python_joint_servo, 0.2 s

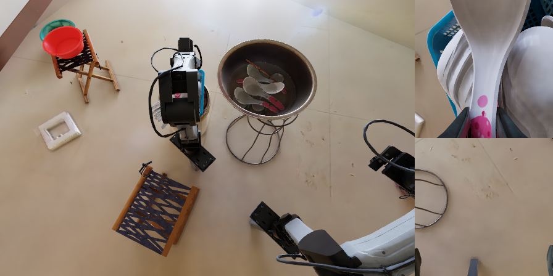R joints -14 76 97 -84 -5 -12, 270 -279 669, 45 -1 -89, 0 -100 1, 98. L joints 46 82 48 -32 -12 35, 191 483 440, 11 43 -90, 26 -88 -39, 21. Camera -133 11 1169, 25 24 -94, 69 -72 0
right.servo_j([-0.238, 1.333, 1.690, -1.468, -0.093, -0.216])
right.gripper.move(0.098)
left.servo_j([0.811, 1.435, 0.830, -0.557, -0.211, 0.618])
left.gripper.move(0.021)

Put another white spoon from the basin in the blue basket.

left.servo_j([0.793, 1.479, 0.817, -0.479, -0.274, 0.578])
left.gripper.move(0.007)
